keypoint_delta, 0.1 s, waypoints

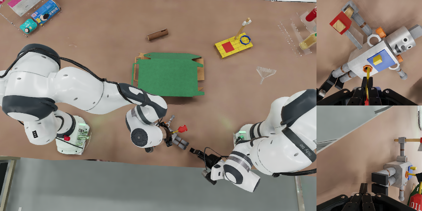R 204 1080 31, -64 64 43, -53 -77 36, 0. L 76 1014 119, 40 90 15, -34 0 94, 6. Camera 1114, 1 96 26, 100 -1 0

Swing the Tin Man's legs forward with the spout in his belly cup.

R500500500500500500500500500 L502514499503499495500499505
